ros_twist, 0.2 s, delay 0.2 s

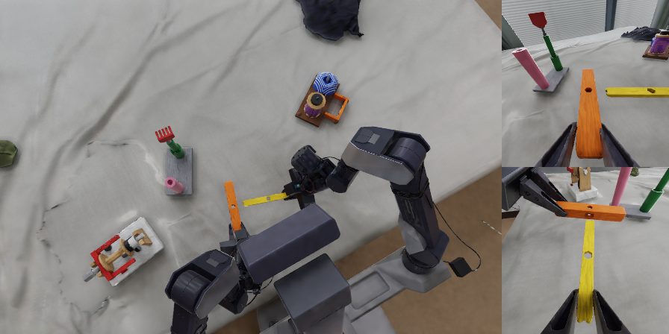R 283 -131 70, 12 52 -85, 97 -25 -1, 17. L 274 45 87, 73 -17 -66, -30 -95 -10, 26. Camera 222 29 1070, 19 -11 -98, -50 -87 0

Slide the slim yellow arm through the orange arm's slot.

right_twist: {linear: {x: -0.001, y: 0.001, z: -0.001}, angular: {x: -0.01, y: -0.01, z: 0.00}}
right_gripper: {position: 0.000}
left_twist: {linear: {x: 0.000, y: 0.000, z: 0.000}, angular: {x: 0.00, y: 0.00, z: 0.00}}
left_gripper: {position: 0.000}
